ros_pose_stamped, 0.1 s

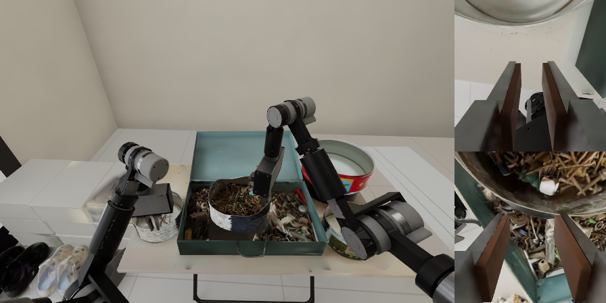R 606 -119 200, 0 0 -100, 90 -44 0, 27. L 553 236 128, 0 0 -100, 14 -99 0, 13. Base. Camera 130 -2 732, 81 1 -59, 0 -100 0
right_pose: {position: {x: 0.6063, y: -0.1193, z: 0.2003}, orientation: {x: -0.847, y: -0.531, z: 0.001, w: 0.001}}
right_gripper: {position: 0.0270}
left_pose: {position: {x: 0.5525, y: 0.2364, z: 0.1280}, orientation: {x: 0.997, y: 0.072, z: -0.001, w: 0.000}}
left_gripper: {position: 0.0127}
base: {forward: 0.0000, left: 0.0000, turn_left: 0.000}

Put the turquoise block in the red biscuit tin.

right_gripper: {position: 0.0268}
left_pose: {position: {x: 0.5525, y: 0.2362, z: 0.1280}, orientation: {x: 0.997, y: 0.072, z: 0.000, w: 0.000}}
left_gripper: {position: 0.0122}
base: {forward: 0.0095, left: 0.0015, turn_left: 0.000}
